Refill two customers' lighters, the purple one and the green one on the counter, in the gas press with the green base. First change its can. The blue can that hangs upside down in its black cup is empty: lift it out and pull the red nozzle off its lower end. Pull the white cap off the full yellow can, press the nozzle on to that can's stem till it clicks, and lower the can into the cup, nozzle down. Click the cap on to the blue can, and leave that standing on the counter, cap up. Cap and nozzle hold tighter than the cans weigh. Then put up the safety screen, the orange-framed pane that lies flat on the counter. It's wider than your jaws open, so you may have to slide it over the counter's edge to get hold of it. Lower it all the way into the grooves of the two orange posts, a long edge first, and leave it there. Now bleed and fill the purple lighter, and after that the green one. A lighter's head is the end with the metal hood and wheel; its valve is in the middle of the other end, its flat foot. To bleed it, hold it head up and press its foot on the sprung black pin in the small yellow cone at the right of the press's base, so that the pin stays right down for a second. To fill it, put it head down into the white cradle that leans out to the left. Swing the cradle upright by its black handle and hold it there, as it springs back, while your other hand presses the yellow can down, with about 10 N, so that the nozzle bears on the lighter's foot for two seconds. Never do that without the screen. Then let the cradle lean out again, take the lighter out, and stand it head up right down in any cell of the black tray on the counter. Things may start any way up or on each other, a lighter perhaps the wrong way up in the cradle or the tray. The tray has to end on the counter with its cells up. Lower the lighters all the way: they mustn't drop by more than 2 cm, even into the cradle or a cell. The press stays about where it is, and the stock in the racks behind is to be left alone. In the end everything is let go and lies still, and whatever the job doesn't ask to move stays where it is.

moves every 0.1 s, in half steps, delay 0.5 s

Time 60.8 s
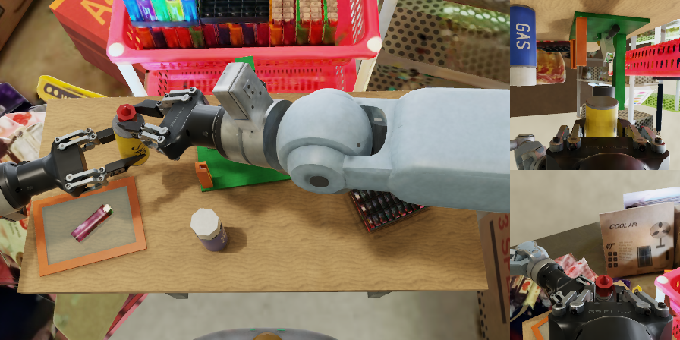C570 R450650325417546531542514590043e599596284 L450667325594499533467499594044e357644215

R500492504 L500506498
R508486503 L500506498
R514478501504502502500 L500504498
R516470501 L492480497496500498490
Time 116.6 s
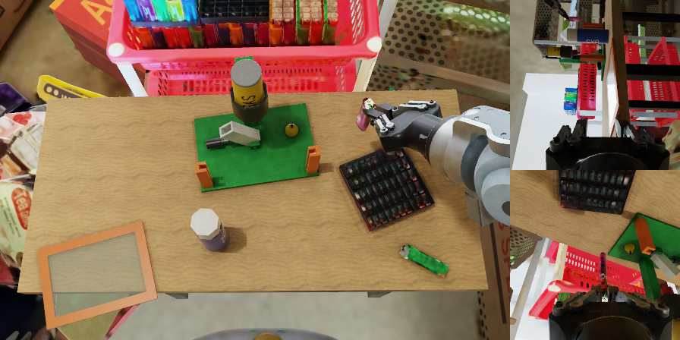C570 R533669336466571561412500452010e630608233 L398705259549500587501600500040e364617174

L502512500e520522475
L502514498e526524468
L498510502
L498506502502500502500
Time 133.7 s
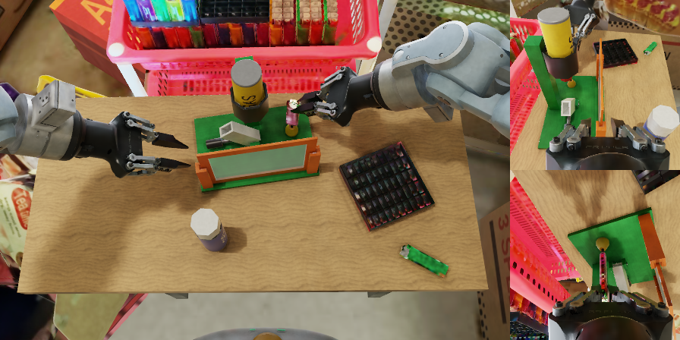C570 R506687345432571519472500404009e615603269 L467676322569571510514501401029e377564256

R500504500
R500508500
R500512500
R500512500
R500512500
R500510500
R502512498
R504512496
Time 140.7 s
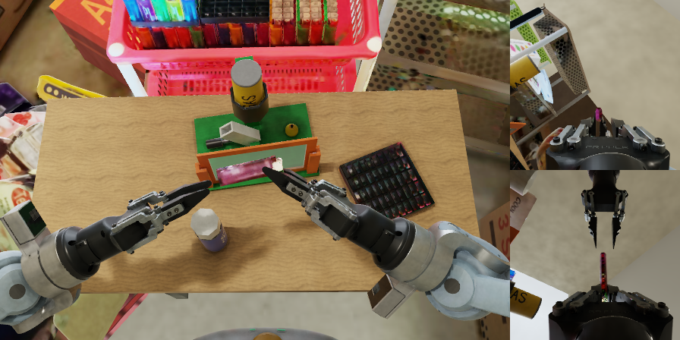C570 R496637302416467543500421439009e629615240 L480640300590473535501422438029e354631210

R500496498e499494508 L510498503
R500496498e499494508 L510498505
R498494500 L510498505
R500494500 L506498504
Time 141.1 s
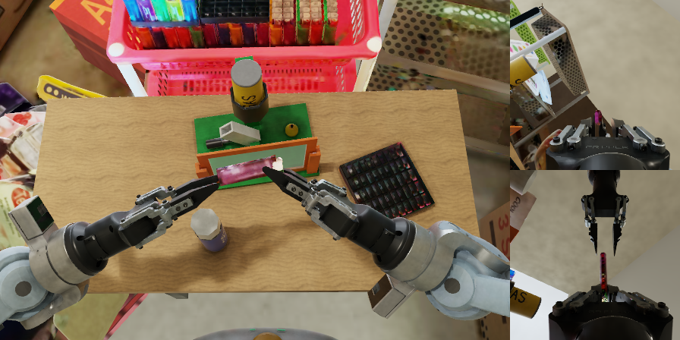C570 R496637302416467543500421439009e629615241 L483639301590473535501422438029e356638209

R500494498
R500494498
R500496500
R500496500
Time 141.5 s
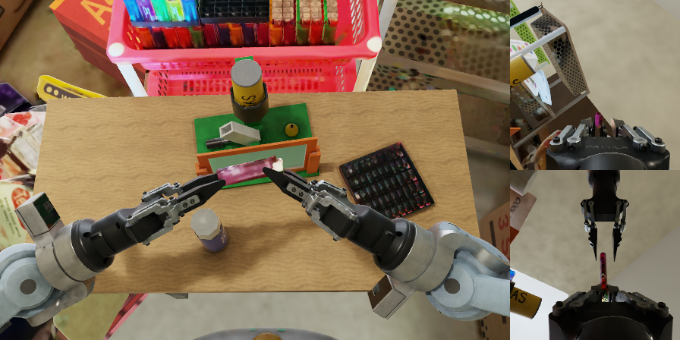C570 R496637302416467543500421439009e628614241 L485639302590473535501422438029e357641210

R500496500
R500496500
R500496500
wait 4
L500500500500500500470
L500500500500500500470
L500500500500500500481
L500500500500500498492
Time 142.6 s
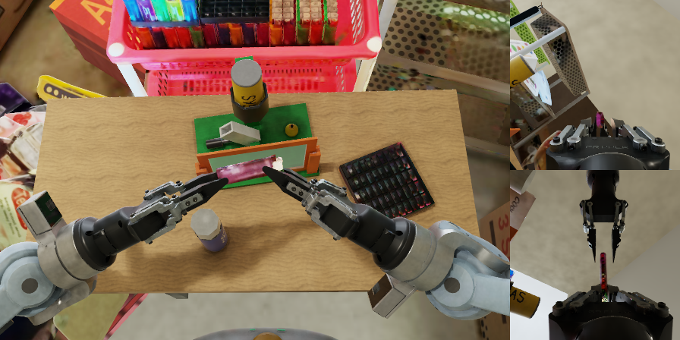C570 R496637302416467543500421439009e628614241 L485639302590474535502422438029e357642210

L500500500500500500492
L500500500500500500492
hold
hold
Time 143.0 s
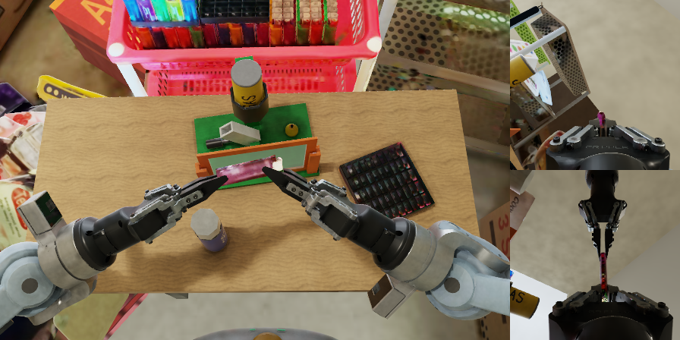C570 R496637302416466543500421439009e628614241 L485639302590474536502422438009e357642210

hold
hold
R500500500500500500525
R500500500500500500525
R500500498500500500521
R500500498500500500506
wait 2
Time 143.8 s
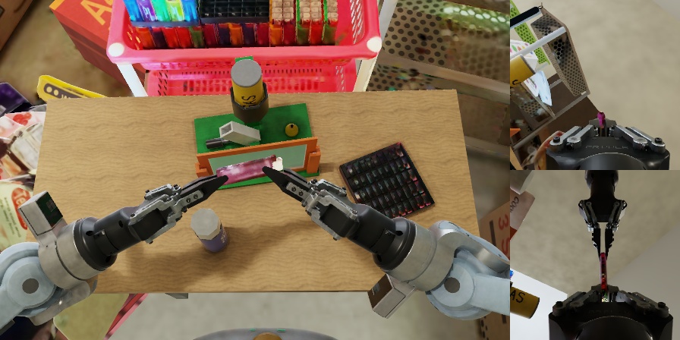C570 R496637302416467543500421439020e628614241 L485639302590473536501422438009e357642210

hold
R525510488 L482504495500502502491
R551522477502500498500 L463510492502502506491
R551526483 L464516498502500506491
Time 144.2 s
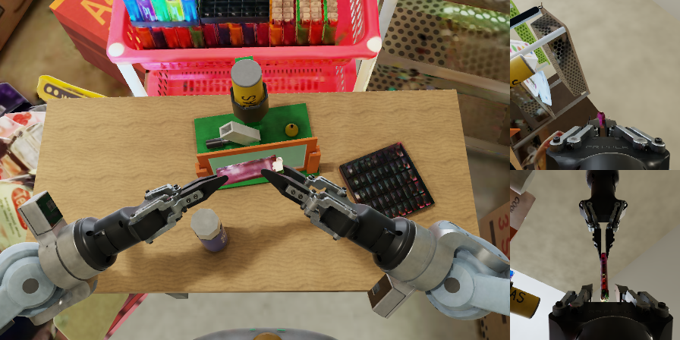C570 R497637301416466542500421438033e629614238 L485639302590473535501422437009e356638210

R522516507505502486500 L461516513507506518491
R500508524510500473500 L454512527514510527491
R494496536514498471500 L448512539518510535491e489402543
R494492536514498473500 L448516537516510535491
R494494536514500473500 L447514544518510535491e499450522
R494494536514500471500 L453516545518510533491e504444536
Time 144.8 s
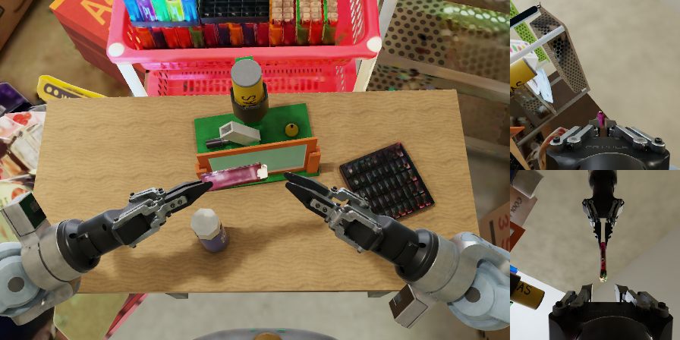C570 R504641299414470542496422437033e631613231 L479641301592478531504424435009e354627213

R492494537514500471500 L461512551520510531491e512400567
R494494536514500473500 L463522550522514537491e520358593
R492496535514498473500 L462530563527516542491e532324616
R492494537514498471500 L463538571527518548491e543294635
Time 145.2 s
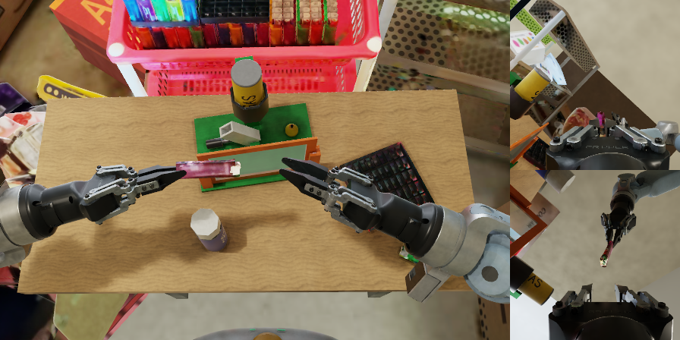C570 R501641306409487539479432430033e631611227 L469644308598500520516436425009e352613219

R492494537514498471500 L465544576529520552491e554266647
R492494537514500473500 L463546583530520556491e566244652
R492496537514500471500 L465552582530520558491e578230651
R492494535514498471500 L463554585532518562491e590224644
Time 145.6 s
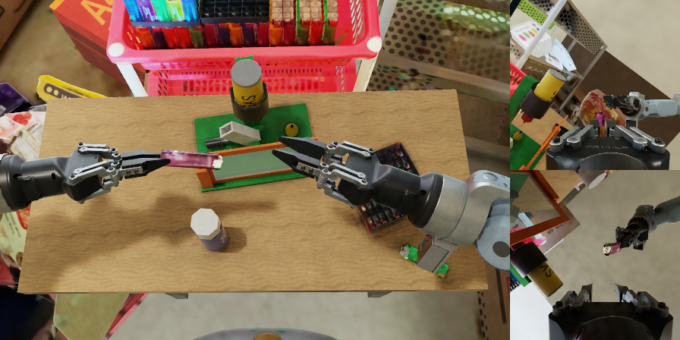C570 R500642312408501538468442425033e631610227 L465647312598512516519445419009e352615222

R492492537514498473500 L461558583532518564491e601230632
R492496537514498471500 L451562585534514568491e607252611
R492496537514498471500 L444564588537510572491e606296585
R492492537514500473500 L459548579532508560491e588370558
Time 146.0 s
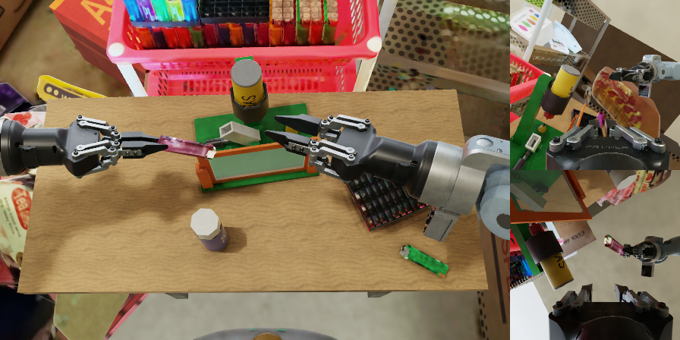C570 R497642320410520538457459419033e630607233 L465654321595530507519460410009e356605238

R492494535512500473500 L499538548521510539491
R492494529510498475500 L518538527514510527491
R494494524509498483500 L519528519511508521491
R497496520507500488500 L519522511505504512491
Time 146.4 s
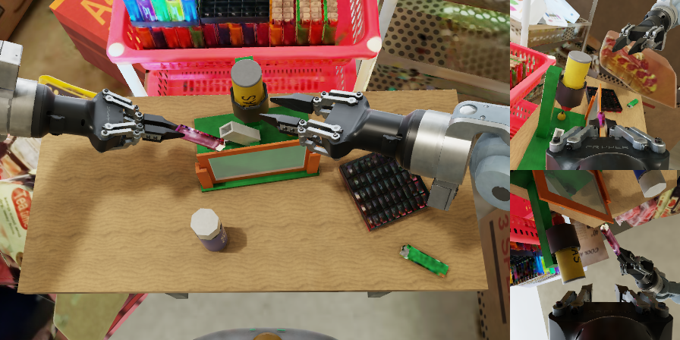C570 R496642327415534540451477416033e628602240 L463664333579561507519486403009e368582255

R499498516505500490500 L516522503
R497494512505500492500 L514522503500502502491
R499496512503500492500 L512516505
R499498508504500494500 L512512505
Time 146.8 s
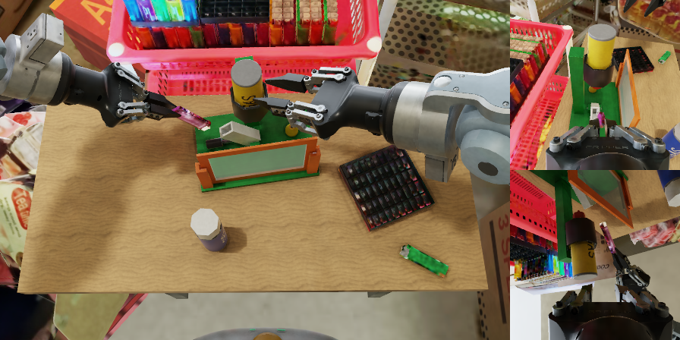C570 R494642331420544541450489414033e626598246 L465670339567574510515499401009e378570262

R499496508 L508510503
R498498506502500496500 L508510503
R498498506502500494500 L508510503502500502491
R499496508 L508510503
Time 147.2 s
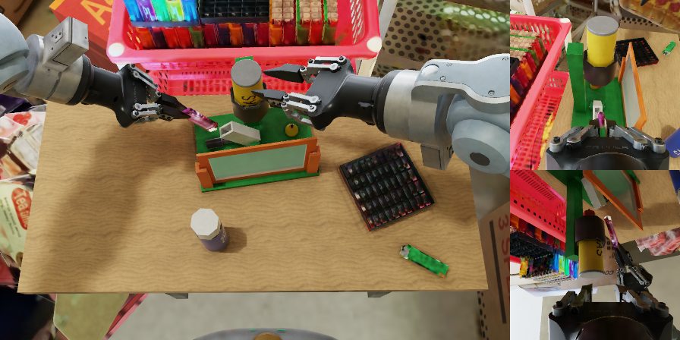C570 R493642333423548543449495414033e624596249 L468674340566575509514500401009e381569266

R498496506502500498500 L508508499
R500498504 L506506500
R500498504 L504502500
hold
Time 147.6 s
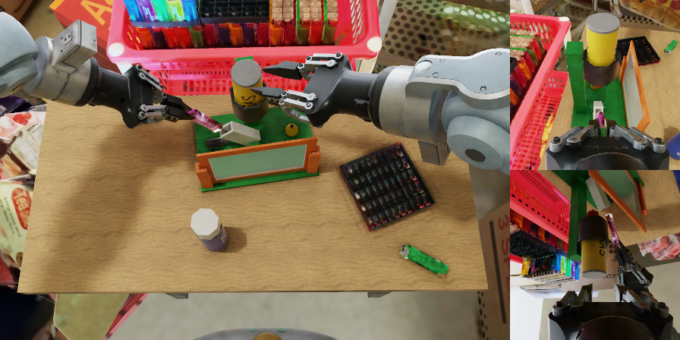C570 R493643335425550544449498414033e624595250 L469676341565575510514501401009e382570268

hold
hold
hold
hold
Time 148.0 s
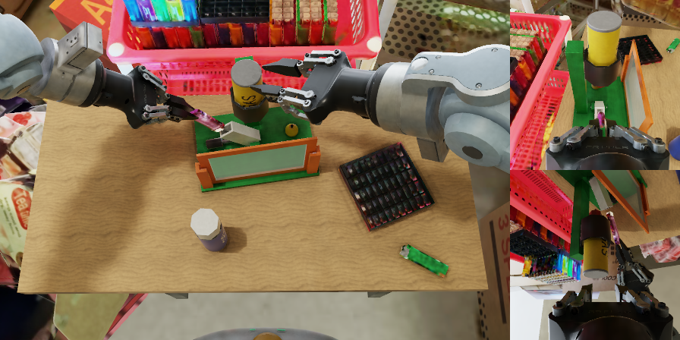C570 R493642335426550544449499414033e623594251 L470677341565576510514501401010e383570268

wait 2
L504504502
L506508502
L508510501
L508508501
L510504501
L510498503
L508500501
L506502502500500496491
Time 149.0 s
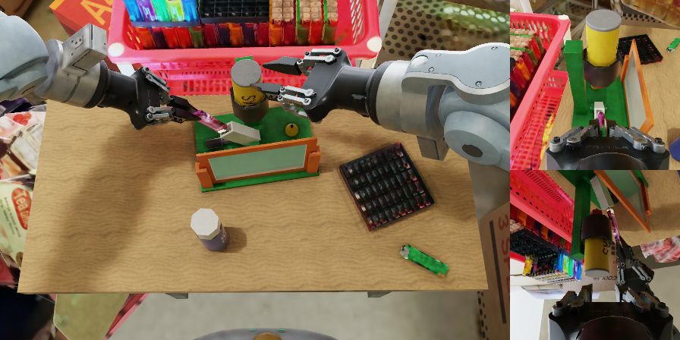C570 R493642335426550544449499414033e623594251 L471678341565576510514501401010e383570269

L502506502501500490491
L496508502501500486491
L492508501501500488491
L492508501501500490491
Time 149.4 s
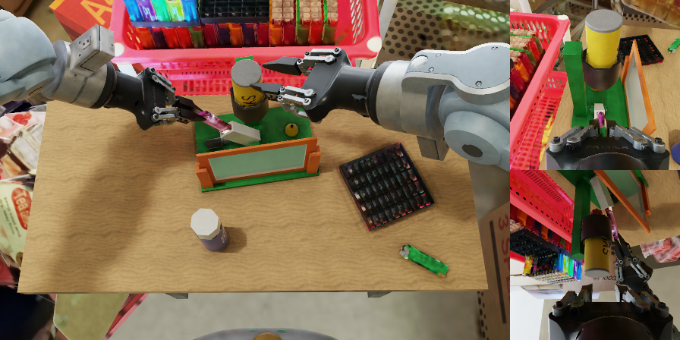C570 R493642335426550544449499414033e623594251 L473679341565575509513501401010e383571271

L494510500501500490491
L494512498501500490491e478532495
L494508498499500492491e480528495
hold
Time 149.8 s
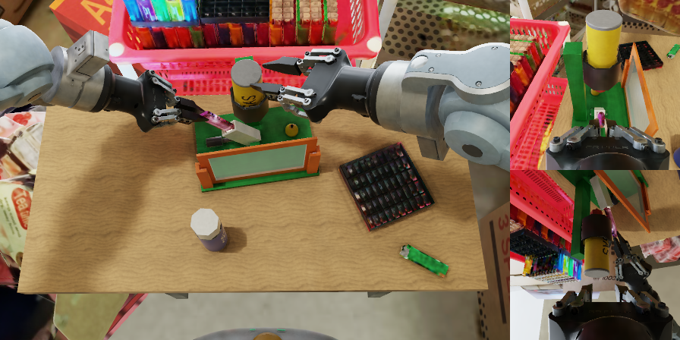C570 R493642335426550544449499414033e623594251 L473680341570570510513501401010e381574271

hold
hold
hold
hold
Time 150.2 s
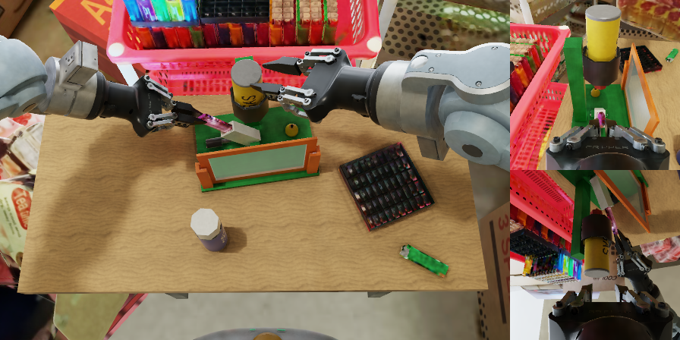C570 R493642335426550544449499414033e623594251 L472682341575565510513501401010e378578270

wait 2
L502514502501500490491
L504528502503500480491
L508540501501498488491
L516536503
L522524503
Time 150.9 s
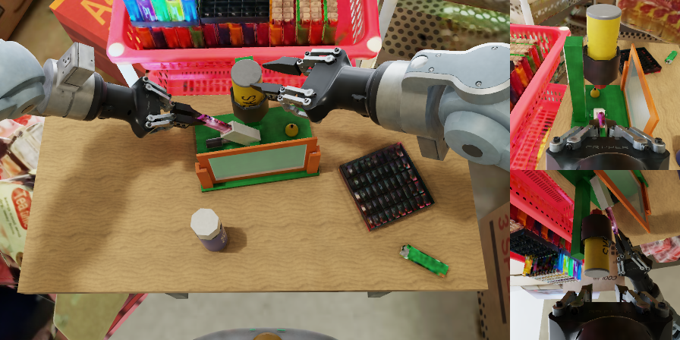C570 R493642335426550544449499414033e623594251 L473681341576564510513501401010e377582271

L510516501e501514508
L508512501e498514506
L510512501
L510514501
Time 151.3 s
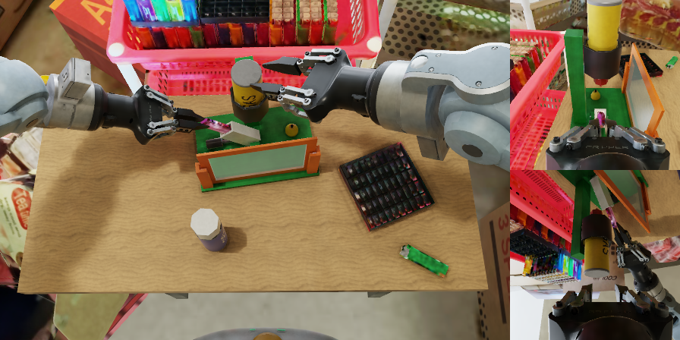C570 R493642335426550544449499414033e623594251 L474687341581558511513501401009e376586273

L508512501
L508512501
L508512501
L508512501
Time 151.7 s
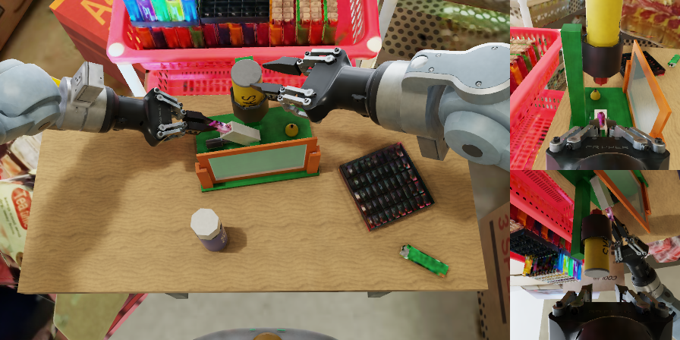C570 R493642335426550544449499414033e623594251 L477690342581558511513501401009e378588275

L506510502
L504506500
hold
hold
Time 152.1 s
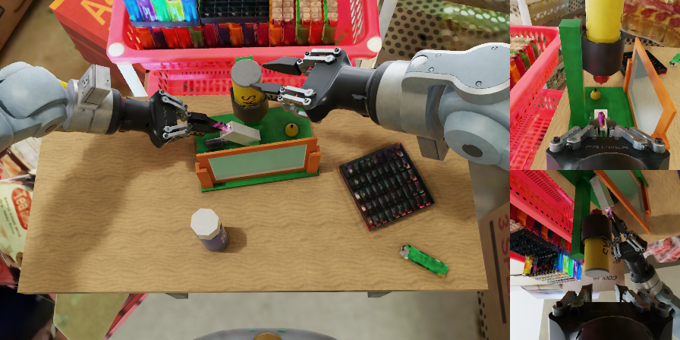C570 R493642335426550544449499414033e623594251 L478691342581558511513501401009e378589276

hold
R494504506500500500474 L500502500498500500527
R489508513500500500474 L500502500498500500527
R489512515500500500482 L472514496500500498522
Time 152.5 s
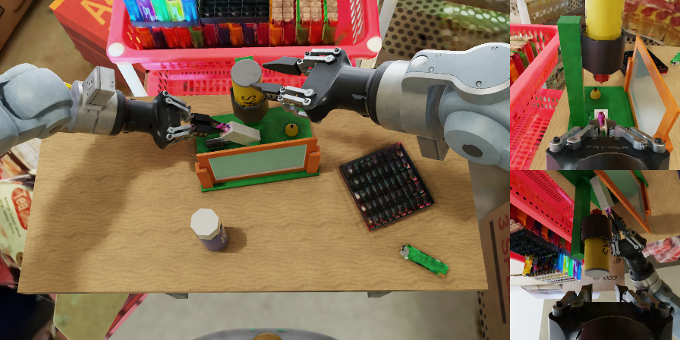C570 R493642335426550544449499414033e623594251 L479692342581558511513501401009e379590277

R491514515 L445524492500500494507
R495512510 L445526494
R495512508 L472538498500498498500e484534495
R495512510 L492542499e492540505
R495512508 L494546496498498496500
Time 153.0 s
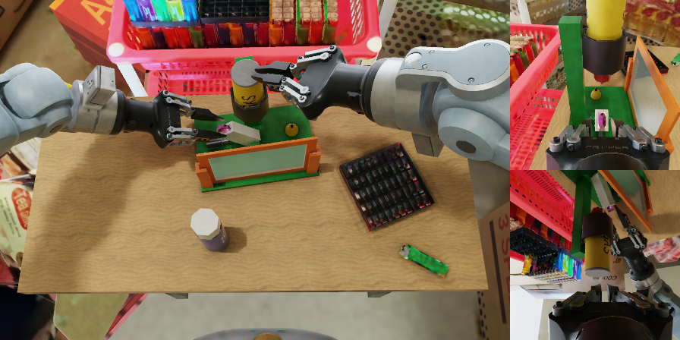C570 R491643338425550544449499414005e622593254 L477693342582556511512501401034e378591276

R499510508 L496532500
R498510506 L502524502
R498510506 L510516503
R498510504 L512514503
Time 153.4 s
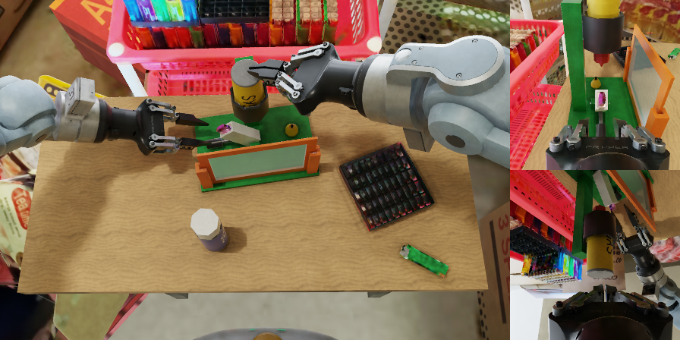C570 R490644339425550544449500414004e620593256 L471699341583555511513501401035e375596275

R498510504 L510512501
R498508504 L508510501
R500508504 L508508501
R500508504 L508508501
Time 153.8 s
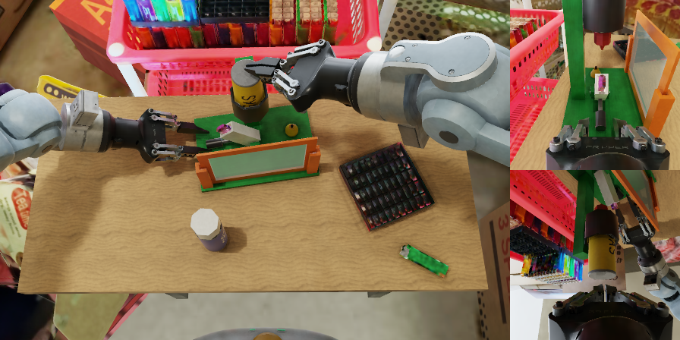C570 R489645340425550544449500414004e619593258 L472704341584554512514500401035e376600277

R498508502 L506508502
R500508502 L504508502
R500506502 L502504502
R502506502
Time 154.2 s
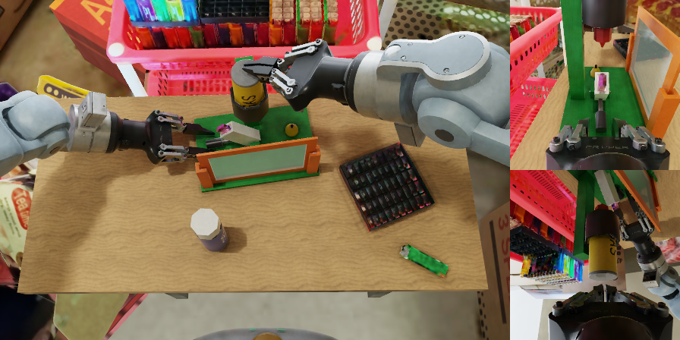C570 R488646341425550544449500414004e619593259 L474706341584554512514500401035e377601279

R502506500
R502506500
R502506500
R502506498
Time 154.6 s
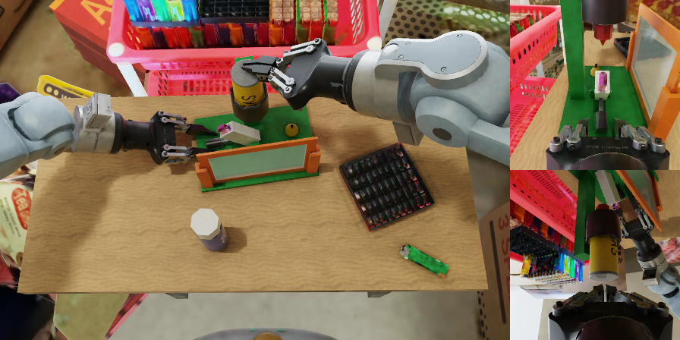C570 R488646342425550544449500414004e619593259 L475707341584554512514500401035e378602280

hold
hold
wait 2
L500502500500500500495
L500500500500500500495
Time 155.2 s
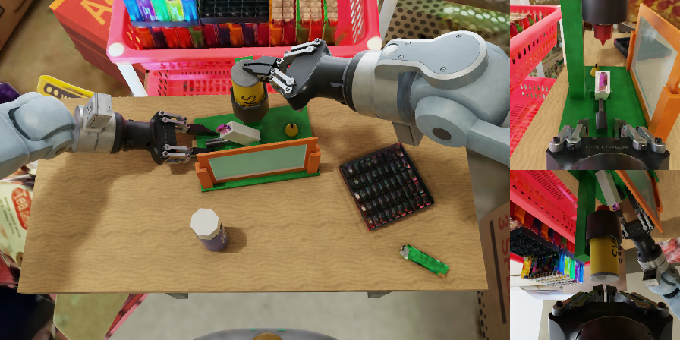C570 R488647342425550544449499414004e619593259 L475707341584554512514500401035e378602280

L500500498500500500494
L500500498500500500494
L500500498500500500494
L500500498500502500494
L500500498500502500494
L500500498500500500494
L500500498500500500494
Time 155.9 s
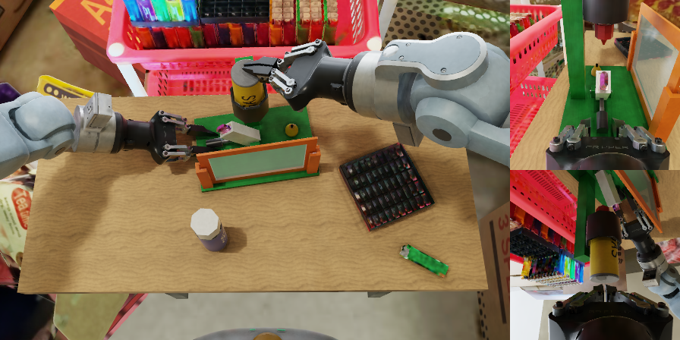C570 R488647342425550544449499414004e619593259 L475707342583554512514500401028e378602280

L500500498500500500494
L500500498500500500494
L500500500500500500494
L498500500500500500494
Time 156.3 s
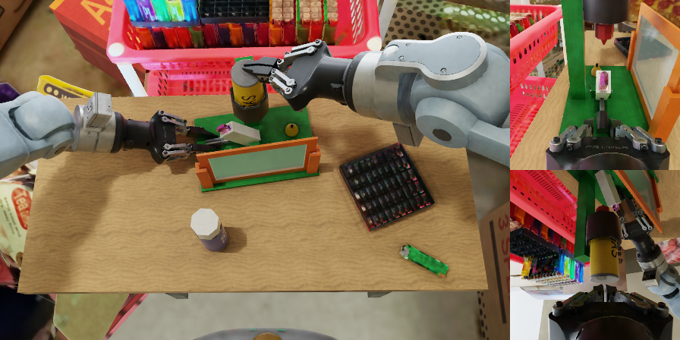C570 R488647342425550544449499414004e619593259 L475707342583554512514500401020e378602280

L498500500500500500495
L498500500500500500495
L498500500500500500507
hold
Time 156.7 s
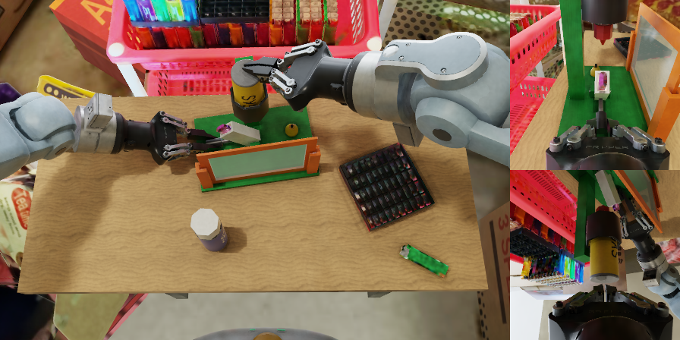C570 R488647342425550544449499414004e619593259 L475707341584554512514500401016e378602280

hold
hold
L500496500500500506500
L500494500499500512500
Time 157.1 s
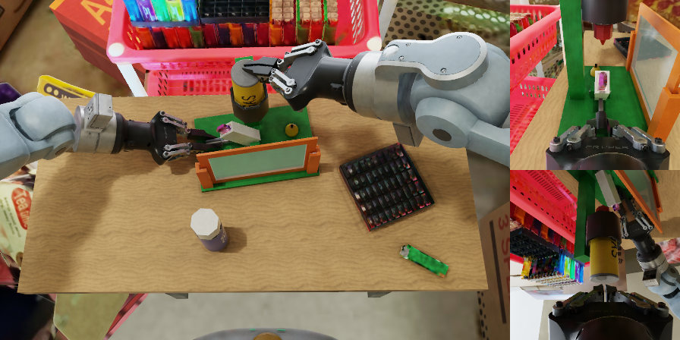C570 R488647342425550544449499414004e619593259 L475707341584554512514500401016e378602280

L502490500497500518500
L502488500497500522500
L502484500498500526500
L504482500498502528500
L506480500498502528500e520456503
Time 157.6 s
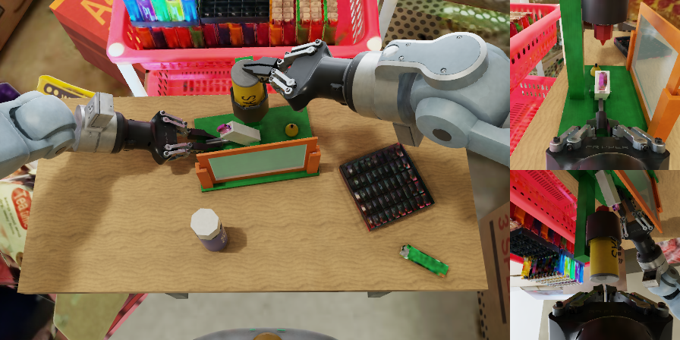C570 R488647342425550544449499414004e619593259 L475707341581557511514500401016e379599280

L506480500498500528500e522460503
L508480499498500528500
L510480501498502528500
L510482501498502526500
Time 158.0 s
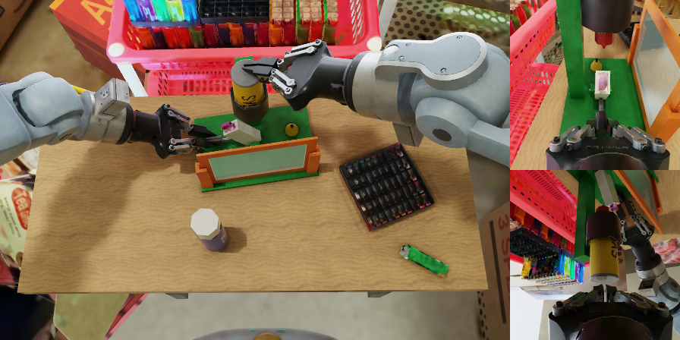C570 R488647342425550544449499414004e619593259 L475705341570571510514500401016e382591280

L510482501498502524500
L510484501499502522500e535476512
L510484501499502520500e533480510
L510486501499500516500
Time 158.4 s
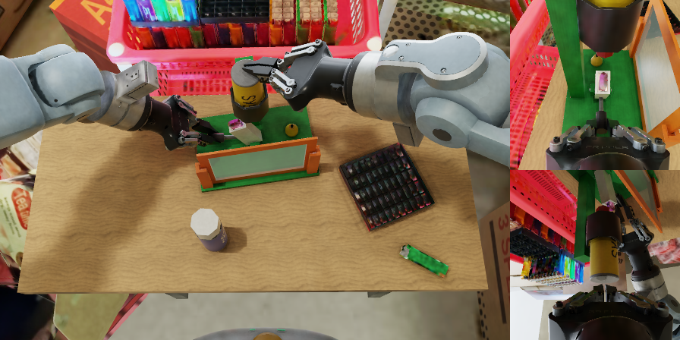C570 R488647342425550544449499414004e619593259 L476702341554584508514500401016e388582282

L510488501499500514500
L510490501499502512500
L510490501499502510500
L510490501499500510500e546468505
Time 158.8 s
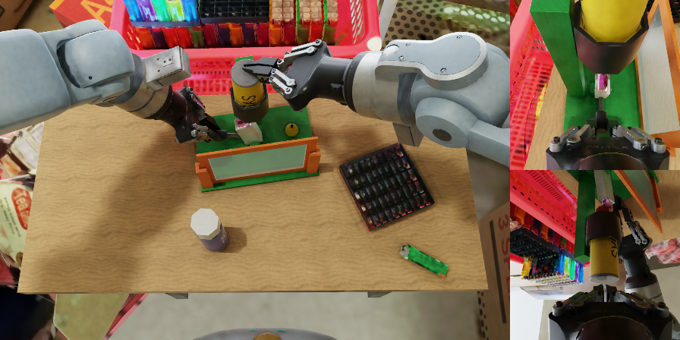C570 R488647342425550544449499414004e619593259 L477699342538592506514500401016e397576285

L510490501499500512500e556464504
L508492501501502508500
L506496502
L504498500
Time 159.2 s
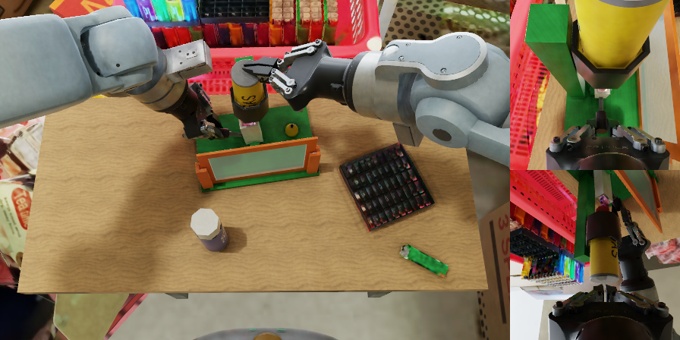C570 R488647342425550544449499414004e619593259 L478698342530595504514500401016e403572286

L504498500
L504498500
L504498500
L504498500
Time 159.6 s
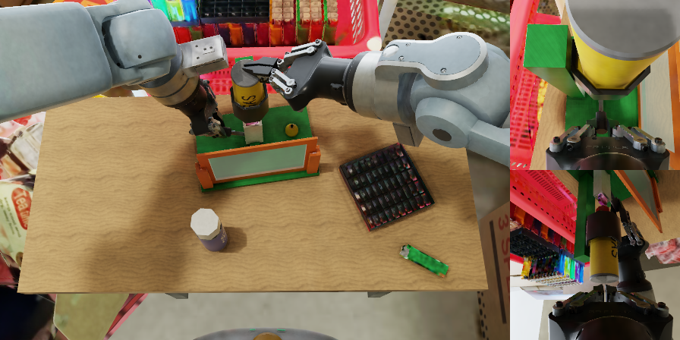C570 R488647342425550544449499414004e619593259 L479697342525597504514500401016e409569287

L504498500
L504498500
L504498500
L504498500
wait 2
R500506500
R500510500
R500514500
R500514500
R500512500
R502514498
R502514496
R502516496
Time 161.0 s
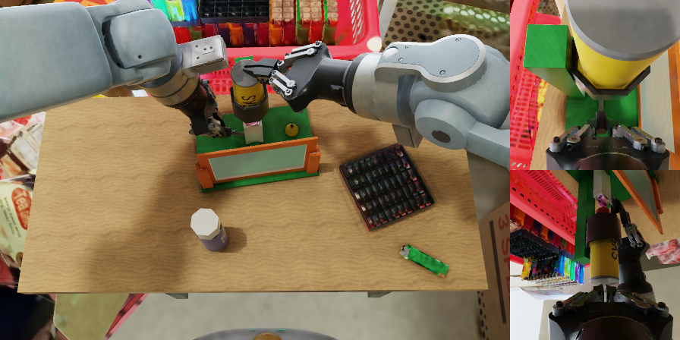C570 R488648342425550544449499414004e619593259 L479697342525597504514500401016e409569287

R504518494
R504516496
R502514496
R502514496
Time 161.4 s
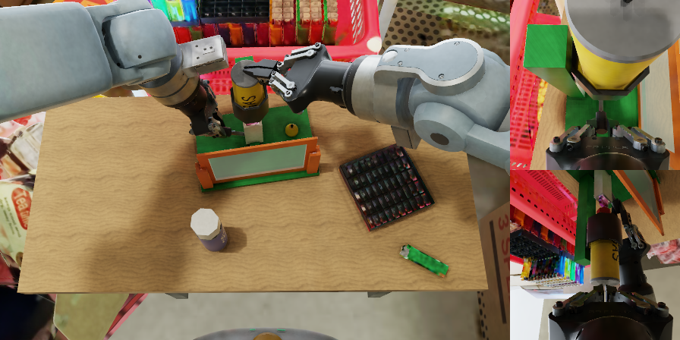C570 R488649342425549545449500414004e619594260 L479697342525597504514501401016e409569287

R502514496
R502514496
R502514496
R502512496
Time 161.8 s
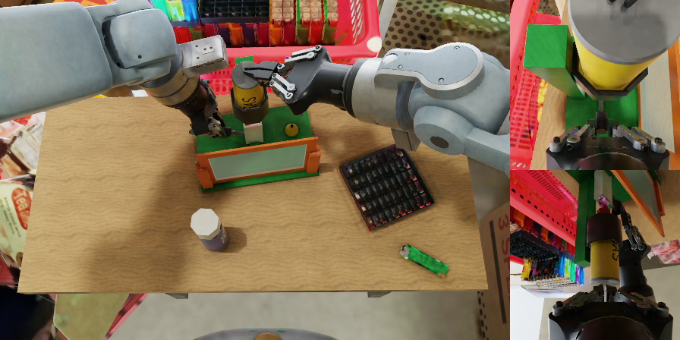C570 R488649342425549545449500414004e619594259 L479697342525597504514501401016e409569287

R502512496
R502512496
R502512496
R502512496
R502512496
R502512496
R502512496
R502512496
R502512496
R502512496
R502512496
R502512496
R502512496
R502512496
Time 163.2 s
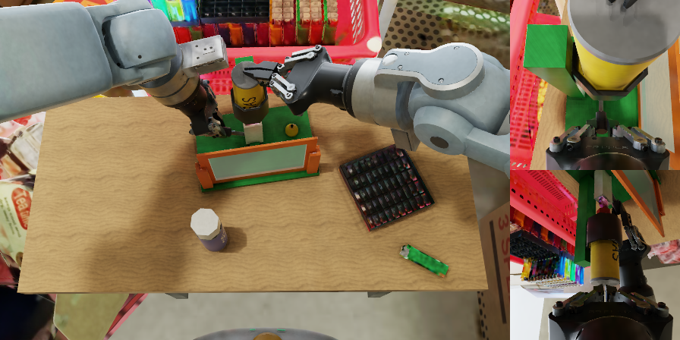C570 R488649342425549545449500414004e619594259 L479697342525597504514501401016e409569287

R502512496
R502512496
R502512496
R502512496
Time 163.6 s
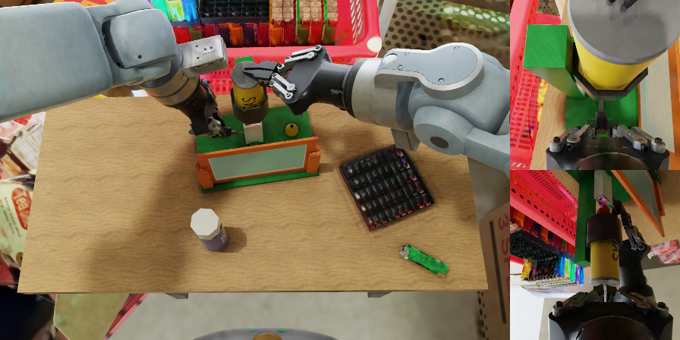C570 R488649342425549545449500414004e619594259 L479697342525597504514501401016e409569287

R502512496
R502512496
R502512496
R502512496
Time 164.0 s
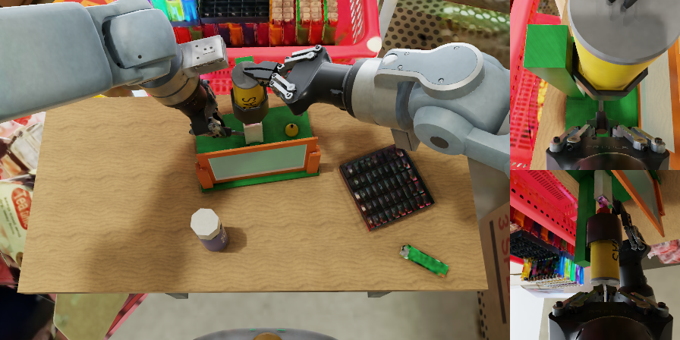C570 R488649342425549545449500414004e619594259 L479697342525597504514501401016e409569287

R502512496
R502512496
R502512496
R502512496
